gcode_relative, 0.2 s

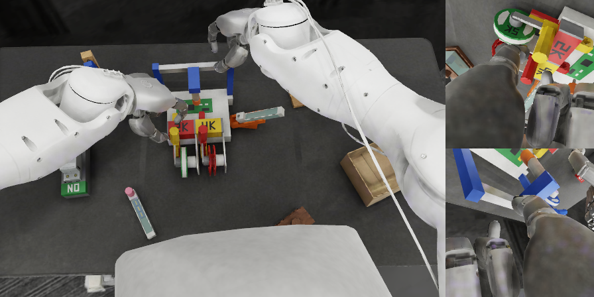R 623 32 187, -2 34 -94, -100 -7 0, 31, tips -39 -74 199, -38 -113 197, -16 -72 106, 1 -77 95, 21 -84 84. L 491 133 126, -11 -11 -99, 87 -49 -5, 33, tips -45 74 198, -44 116 198, -17 71 106, 1 78 96, 18 81 87. Camera 158 26 840, 37 0 -93, -1 -100 0

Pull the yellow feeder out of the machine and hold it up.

T1 G91 G1 X0.0 Y0.0 Z0.0 A0.0 B0.0 C0.0 S29.5
T2 G91 G1 X-1.2 Y-2.8 Z-3.5 A5.7 B-5.3 C-7.3 S35.1
